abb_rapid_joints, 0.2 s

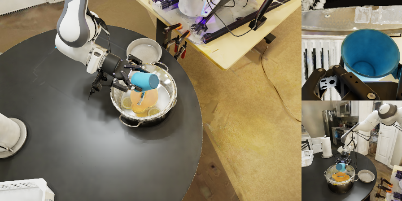R joints -32 48 34 -105 41 101 -139, 493 204 169, -41 87 -27, -91 -42 2, 71. Camera 768 547 904, -29 -33 -90, -74 67 0
MoveAbsJ [-32.0,47.8,33.6,-105.2,40.8,101.3,-139.3], vmax, fine, tool0;
g_MoveTo 71.4;

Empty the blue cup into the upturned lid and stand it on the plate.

MoveAbsJ [-31.7,48.6,33.5,-104.3,41.0,100.7,-139.9], vmax, fine, tool0;
g_MoveTo 31.0;
